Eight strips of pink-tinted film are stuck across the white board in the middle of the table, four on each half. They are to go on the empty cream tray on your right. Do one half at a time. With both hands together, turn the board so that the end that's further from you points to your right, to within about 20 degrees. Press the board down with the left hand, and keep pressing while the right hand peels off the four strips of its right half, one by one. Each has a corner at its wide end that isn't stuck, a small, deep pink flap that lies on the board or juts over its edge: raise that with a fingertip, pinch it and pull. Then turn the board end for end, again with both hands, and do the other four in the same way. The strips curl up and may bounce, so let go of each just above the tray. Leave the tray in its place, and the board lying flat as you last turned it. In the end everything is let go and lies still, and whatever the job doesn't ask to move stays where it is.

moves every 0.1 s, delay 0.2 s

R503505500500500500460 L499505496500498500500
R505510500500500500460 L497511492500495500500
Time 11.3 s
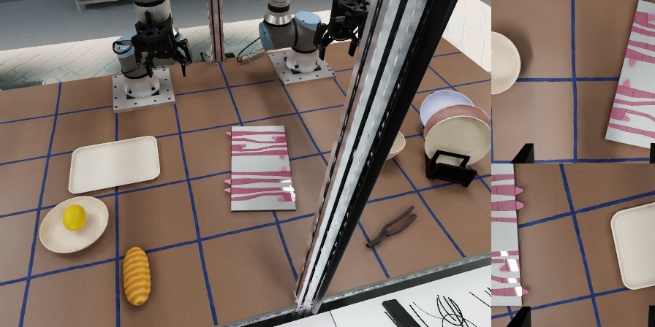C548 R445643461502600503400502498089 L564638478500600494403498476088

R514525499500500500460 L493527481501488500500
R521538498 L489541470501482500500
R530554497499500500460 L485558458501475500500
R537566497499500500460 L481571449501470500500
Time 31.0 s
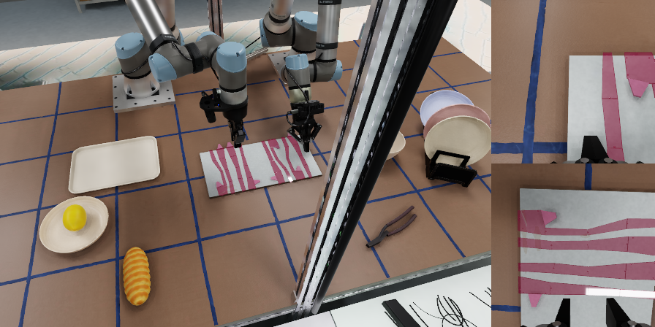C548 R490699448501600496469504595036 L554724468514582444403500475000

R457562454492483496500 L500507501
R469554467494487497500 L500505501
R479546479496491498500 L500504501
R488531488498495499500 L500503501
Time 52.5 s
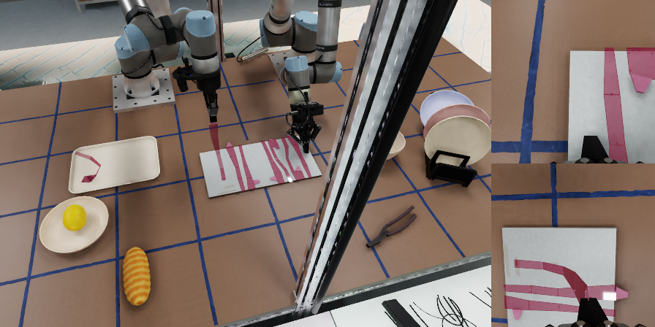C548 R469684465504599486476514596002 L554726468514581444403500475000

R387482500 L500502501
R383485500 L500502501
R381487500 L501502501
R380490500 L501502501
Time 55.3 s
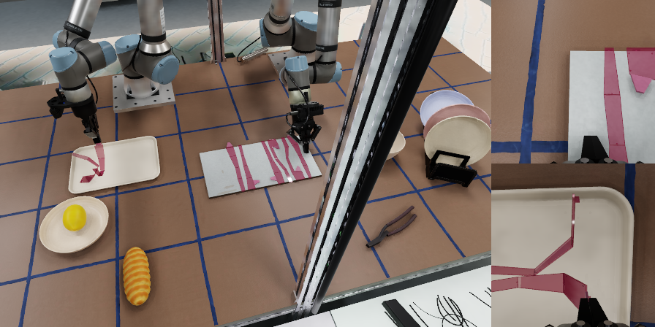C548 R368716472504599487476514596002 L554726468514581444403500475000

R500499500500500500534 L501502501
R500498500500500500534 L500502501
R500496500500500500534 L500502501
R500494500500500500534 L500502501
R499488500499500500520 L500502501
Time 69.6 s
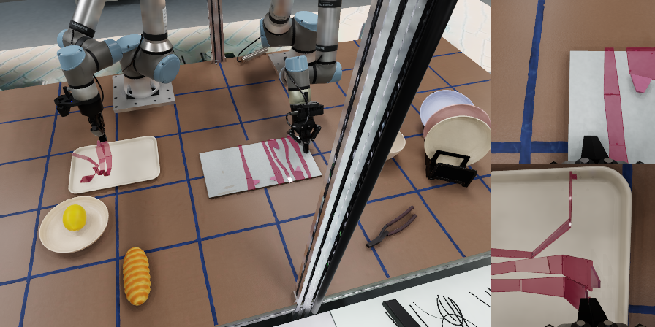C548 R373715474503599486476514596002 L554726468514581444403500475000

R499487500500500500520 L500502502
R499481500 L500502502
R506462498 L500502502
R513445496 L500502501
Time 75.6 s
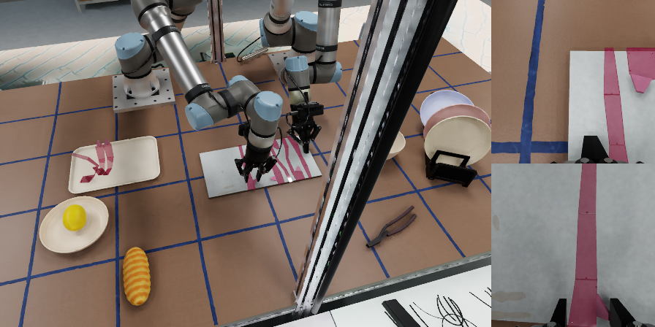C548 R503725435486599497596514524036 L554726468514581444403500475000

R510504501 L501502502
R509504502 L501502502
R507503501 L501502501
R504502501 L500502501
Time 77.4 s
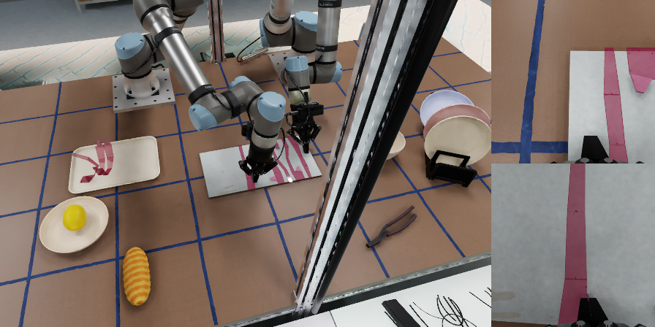C548 R506726436486599497596514524002 L554726468514581444403500475000

R499483503 L500502502
R498468508 L500502502
R497454512 L500502502
R496443517 L501503502
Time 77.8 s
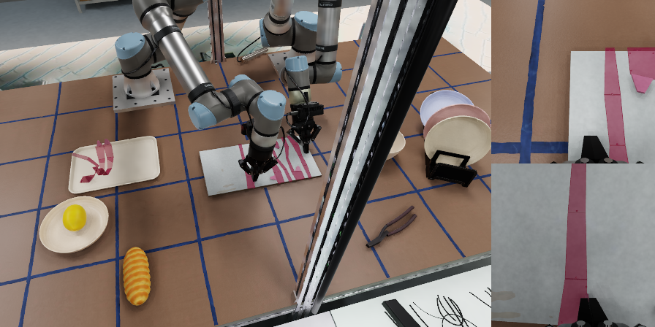C548 R505723436486599497596514524002 L554726468514581443403500475000

R495436520 L501503502
R495444518 L501502501
R496454515 L501502501
R498469510 L500502501
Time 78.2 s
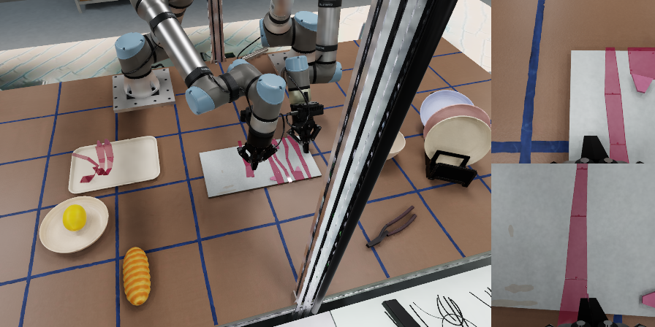C548 R504710440486599497596514524002 L554726468514581444403500475000

R499481506 L500502501
R500489503 L500502501
R500494502 L500502501
R500496501 L501502501
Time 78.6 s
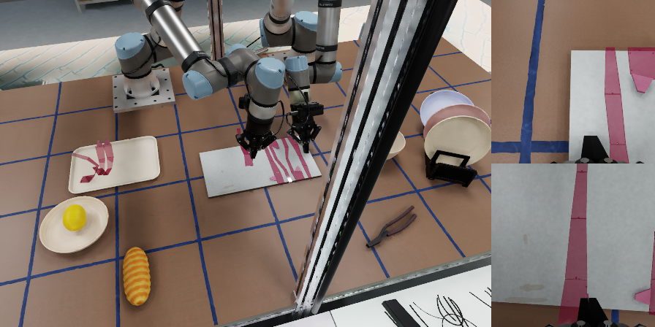C548 R504703442486599497596514524002 L554726468514581444403500475000

R501498500 L501502501
R501498500 L501502501
L500502501
L500502501
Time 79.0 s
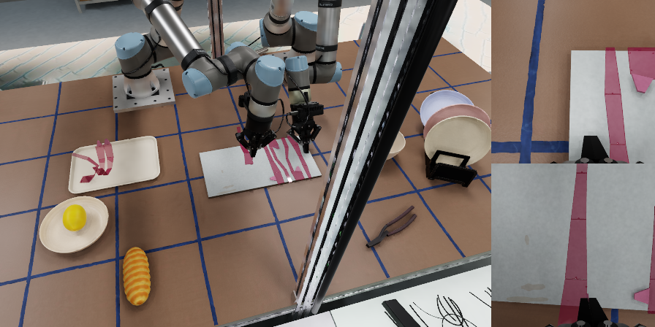C548 R504702443486599497596514524002 L554726468514581444403500475000

L500502501
L500502501
L501502501
R493500500 L501502501
R486500500 L501502501
R465499501 L500502501
R446498500 L500502501
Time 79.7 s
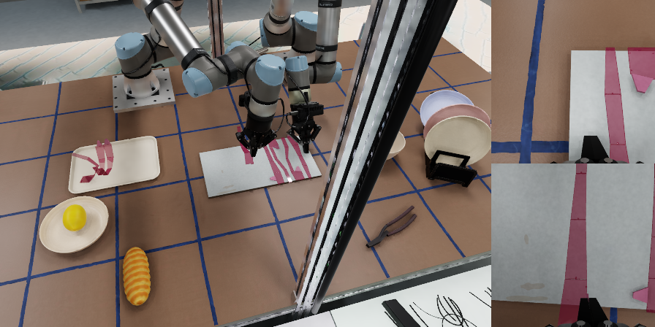C548 R504701443486599497596514524002 L554726468514581444403500475000

R424496500 L500502501
R408495501 L500502501
R396494501 L501502501
R390494502 L501502501
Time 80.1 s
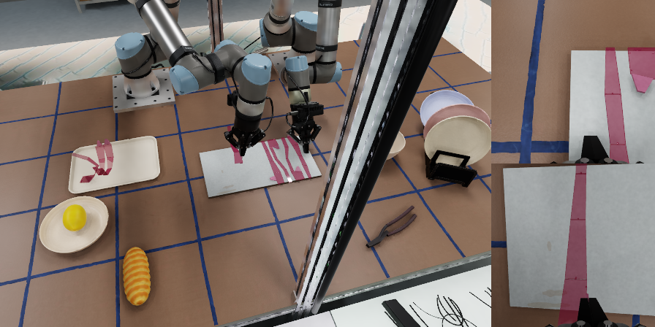C548 R493701443486599497596514524002 L554726468514581444403500475000

R387495502 L501502501
R385496503 L500502501
R384496503 L500502501
R384497503 L500502501
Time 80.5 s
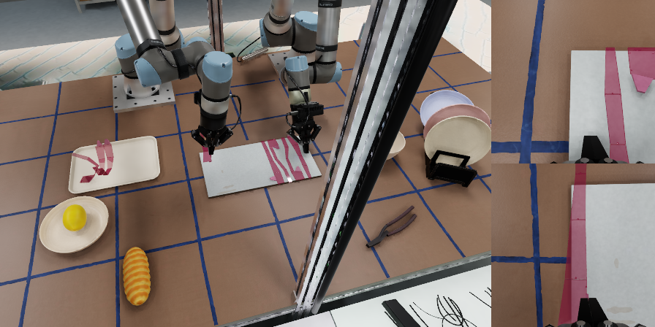C548 R464699443486599497596514524002 L554726468514581444403500475000

R384497503 L500502501
R384497503 L501502501
R384497503 L501502501
R385497503 L501502501
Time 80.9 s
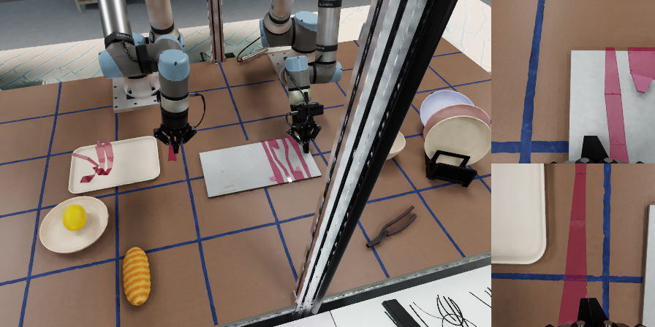C548 R436698444486599497596514524002 L554726468514581444403500475000

R385499504 L500502501
R385501504 L500502501
R399520503 L500502501
R414539502 L500502501
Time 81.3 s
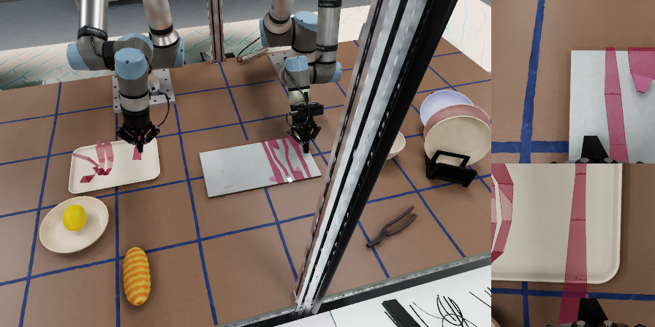C548 R409697444486599497596514524002 L554726468514581444403500475000

R441558500 L501502501
R463572499 L501502501
R480566498 L501502501
R490557499 L500502501
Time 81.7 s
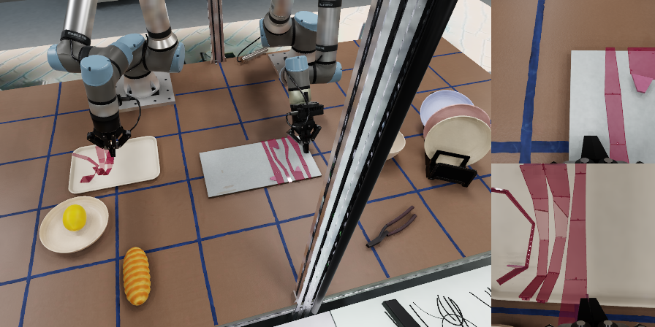C548 R391704444486599496596514524002 L554726468514581444403500475000

R495539500 L500502501
R497524500 L500502501
R498514501 L500502501
R499508501 L501502501
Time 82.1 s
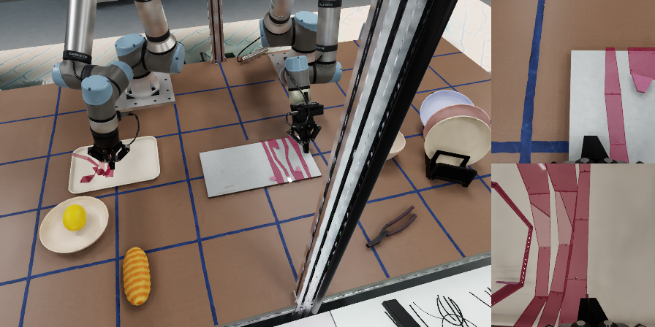C548 R388718444486599496596514524002 L554726468514581444403500475000

R499505501 L501502501
R499503501 L501502501
R499502501 L500502501
L500502501
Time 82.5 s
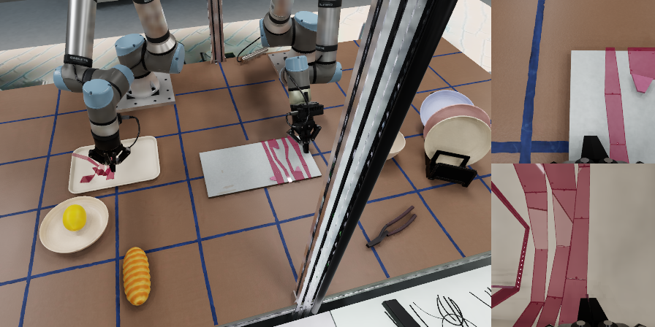C548 R388720444486599496596514524002 L554726468514581444403500475000

L500502501
L500502501
L501502501
L501502501
R500499500500499500534 L501494501501500500540
R500498500500499500534 L500487501501500500540
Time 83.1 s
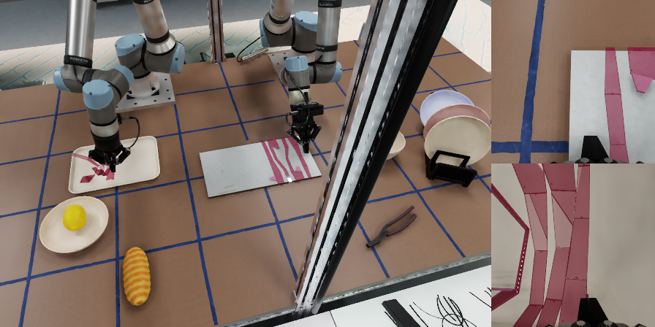C548 R387721444486599497596514524002 L554726468514581444403500475000

R500496500500499500534 L500479501501500500540
R500494500500500500534 L501472500500500500540
R500488499500500500520 L501472499500500500540
R500483499 L501474499500500500540
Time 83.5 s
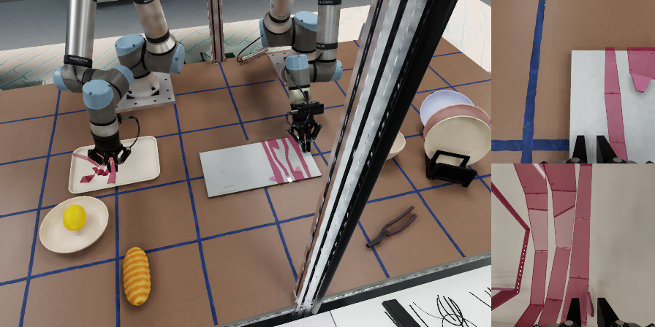C548 R387720444486599497596514525032 L554723469514582445403500475026

R501465499 L493475493500503500540
R503449500 L486475486501507500540
R518437506 L473478476504522500540
R534430513 L462482468506535500527
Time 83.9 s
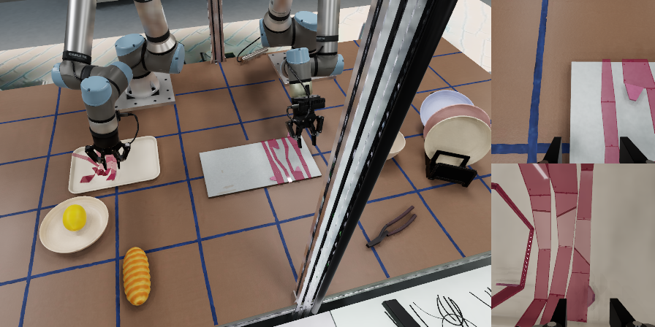C548 R387716444486599497596514525036 L554718469514582445403500476055

R557445522500500499500 L455486463510552500513
R574462530 L451489460512564499508
R586481535500500497500 L449491459513573497500
R594494538500500497500 L449491459513578495500
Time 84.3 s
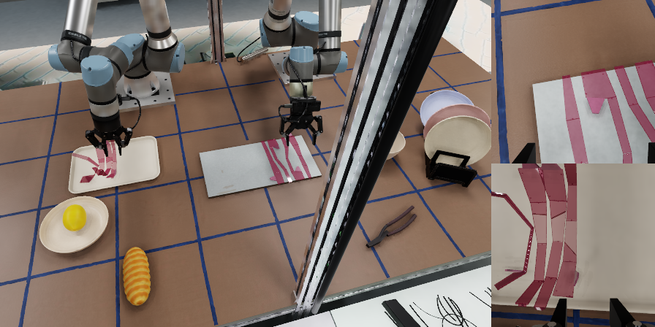C548 R396700447487599497596514525036 L544714461496586449400501508088

R597503540501500496500 L449492460512581493500
R599508541501500496500 L449492460511582491500
R600510541501500495500 L449493460509582489500
R600511542501500495500 L448493460508583487500
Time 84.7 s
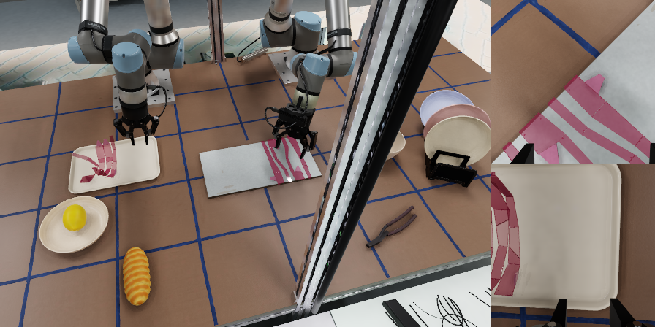C548 R416699455489599497596511525036 L533713452476591467421501561088

R601512542501501495500 L449493460505583486500
R601512542501501496500 L449494460503583485500
R601511541501501496500 L450494460500583484500
R601511541501500496500 L450494459498583484500
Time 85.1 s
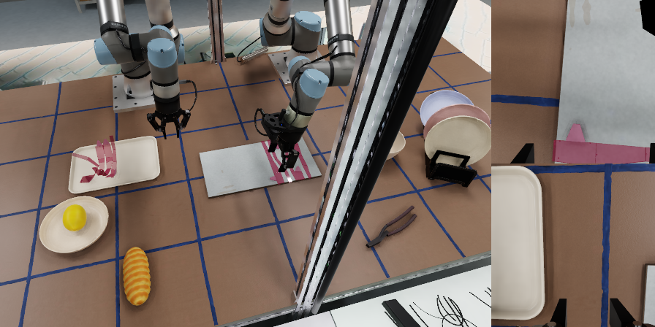C548 R440701464493600498597507524036 L521712442472596493478501597088

R599518540501500495500 L451499459495583485500
R597525540501500495500 L452505459492583486500
R579540533501500496500 L461517467490580488500
R562552526501500496500 L470527475489576490500
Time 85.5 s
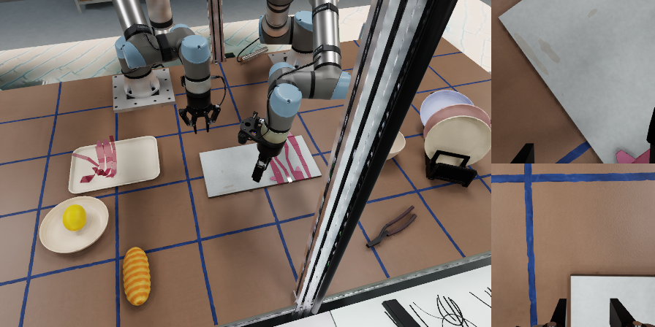C548 R464704474496600499597504524036 L509711431485599506546501589088

R541551517 L481528484491562493500
R524546510 L489526490492549495500
R513532506 L495518494495532497500
R506520504 L498511498497519498500
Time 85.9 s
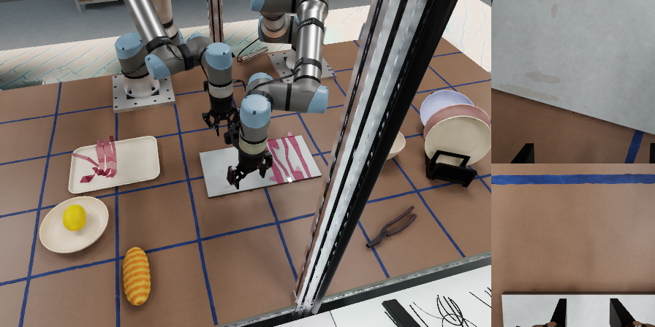C548 R481716480500600500597500524036 L501717424498600503592501540088

R503511502 L499506499498510499500
R502506502 L500503500499505499500
R502503501 L500501500
R501502501
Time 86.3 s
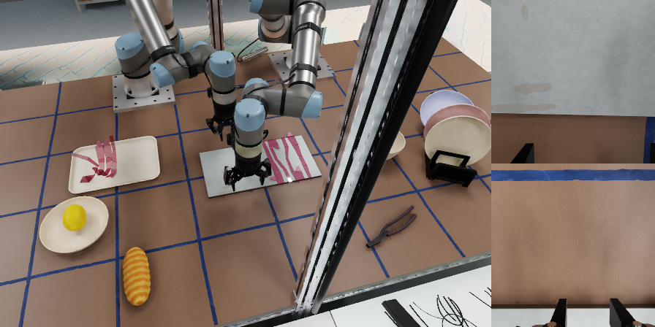C548 R482721481500600500597500524036 L500720424499600501597500526088

hold
hold
hold
hold
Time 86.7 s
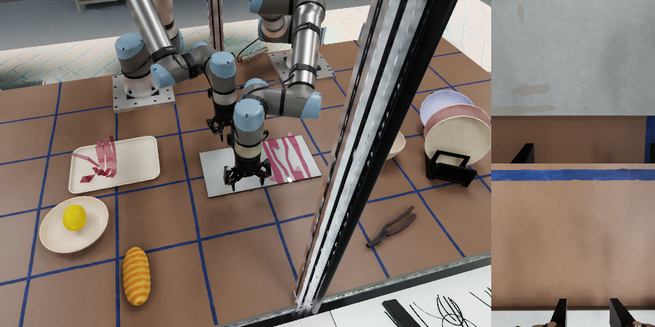C548 R482721481500600500597500524036 L500720424500600500597500524088

hold
R502506501500500500540 L501505501
R504512503500501500540 L503511503
R504520503500501500540 L503520503
R503526502500501500540 L502526502
R502527502500500500538 L502528501
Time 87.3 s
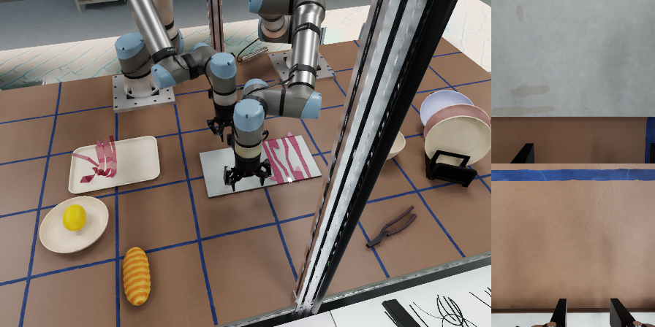C548 R483722482500600500597500524044 L500721424500600500597500524088

R501527501500500500523 L502528501
R500523501500500500513 L501524500
R500519500500500501512 L501520500
R500513500 L501514500
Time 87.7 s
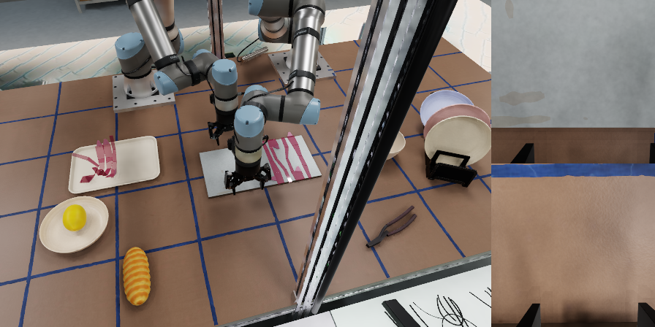C548 R483729482500600500597500524087 L501728425500600500597500524088

R500508500 L501510500
R499504499 L501506500
R499502499 L501504500
L501502500
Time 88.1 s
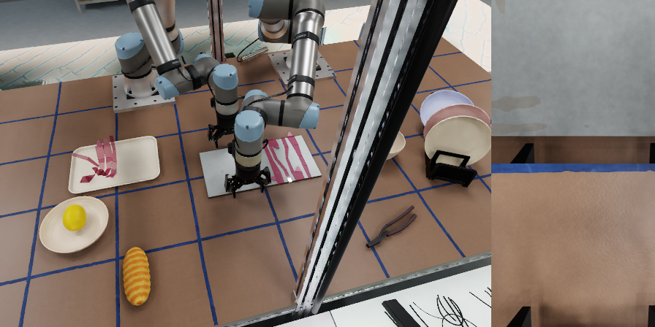C548 R483732482500600500597500523088 L501731425500600500597500524088

L501502500
hold
R499499498500498499500 L503501499500499500500
R498498497500497499500 L505500499500497500500
R494498492500492499500 L510500497500492500500
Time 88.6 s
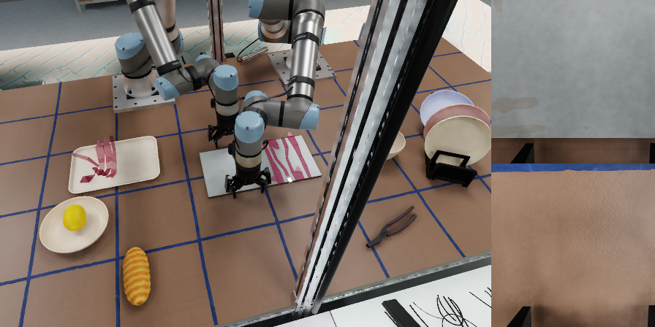C548 R483733482499600500597501524088 L501732425500600500597500524088

R490498489500488499500 L515500495500488500500
R485498481500481500500 L523499493500481500500
R482499475500475500500 L530499493500476500500
R479499465500468500500 L540499495500468500500
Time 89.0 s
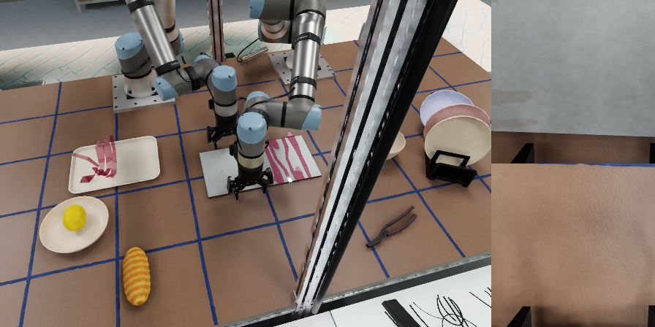C548 R482733481500600500596500529088 L503732424500600500596500529088

R478499457500462500500 L548499497500462500500
R479500447500456500500 L555497502500456500500
R481500441500452500500 L560497507500452500500
R487500435500449500500 L561497515499449500500
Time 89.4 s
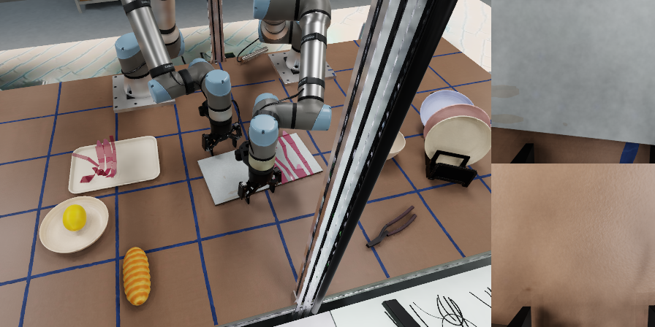C548 R477733472500600500583500556088 L514733423500600501583500555088

R493500432500448500500 L561497521499447500500
R501500430500447500500 L558497530499446500500
R508500430500447500500 L555497536500446500500
R517500431500446500500 L550497542500446500500
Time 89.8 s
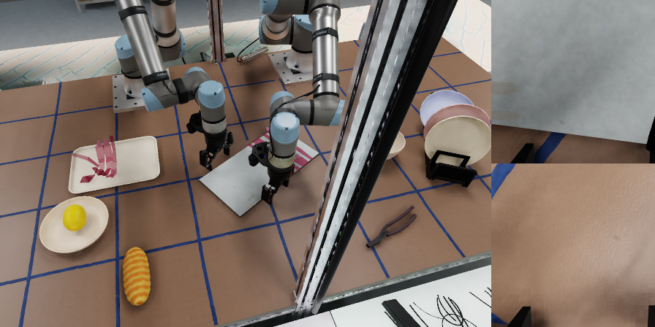C548 R474733456500600499553501585088 L528732427500600500553500585088

R524500433500446500500 L545497547500446500500
R532500437501446500500 L538497553500446500500
R538500440501446500500 L533497556500446500500
R545500446501446500500 L525497560499446500500
